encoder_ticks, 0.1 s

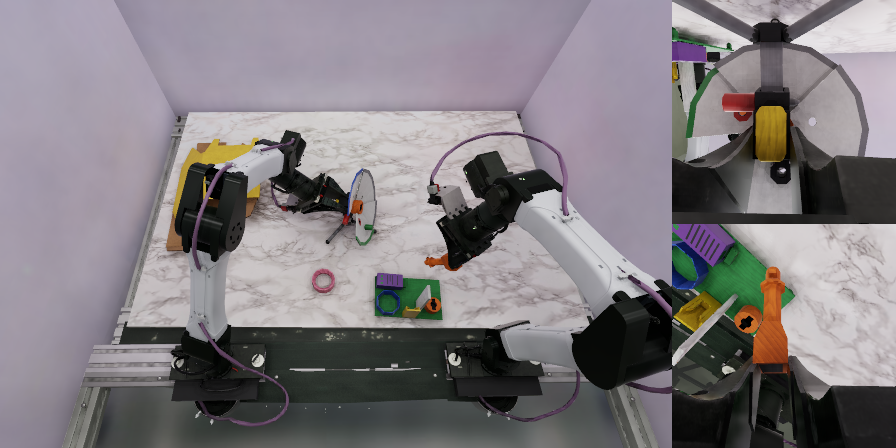R joints 14 75 62 -69 -17 -20, 190 -217 147, 4 30 -95, 59 -78 -22, 24. L joints -19 126 92 -51 52 -94, 356 21 102, -20 -76 -61, 96 -27 2, 26. Camera -107 49 848, 48 -1 -88, -1 -100 0
2213,2902,2753,1265,1860,1817,24,1831,3485,3095,1470,2637,976,26

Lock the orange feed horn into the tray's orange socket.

2256,2952,2802,1138,1912,2065,0,1828,3486,3098,1464,2637,979,0
